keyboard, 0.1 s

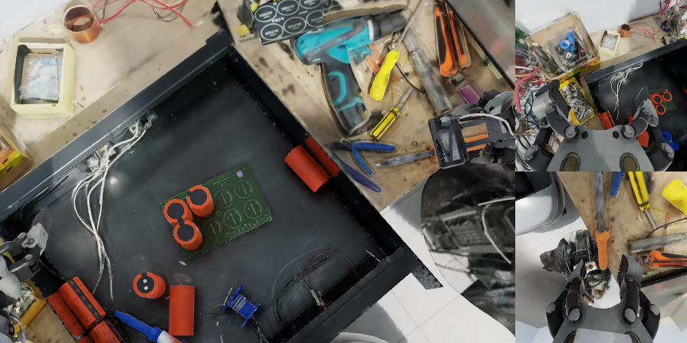R 327 856 263, -22 98 2, -20 -6 98, 59. L -319 703 105, -23 57 79, 96 -3 29, 121. Camera 920, 0 97 24, 100 0 0

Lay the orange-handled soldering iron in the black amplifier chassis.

R> f7 w1 i1 x8
